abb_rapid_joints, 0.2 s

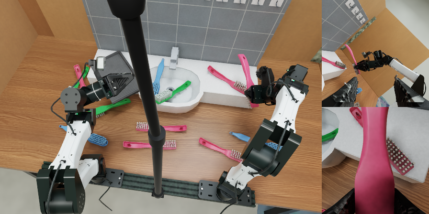R joints -25 91 76 -53 -34 -37, 363 -319 201, 53 38 -76, 37 -91 -19, 35. L joints 9 51 30 54 68 -79, 242 129 382, 45 -87 20, -66 -18 73, 48. Camera -210 -34 981, 51 7 -86, 13 -99 0
T_ROB_R: MoveAbsJ [-24.7,91.1,76.3,-52.9,-34.5,-37.0], vmax, fine, tool0;
T_ROB_R: g_MoveTo 35.2;
T_ROB_L: MoveAbsJ [9.0,51.2,29.8,54.3,67.7,-78.5], vmax, fine, tool0;
T_ROB_L: g_MoveTo 47.6;

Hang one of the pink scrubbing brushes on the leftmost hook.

T_ROB_R: MoveAbsJ [-21.1,84.9,70.6,-47.2,-40.2,-28.3], vmax, fine, tool0;
T_ROB_R: g_MoveTo 30.4;
T_ROB_L: g_MoveTo 47.9;
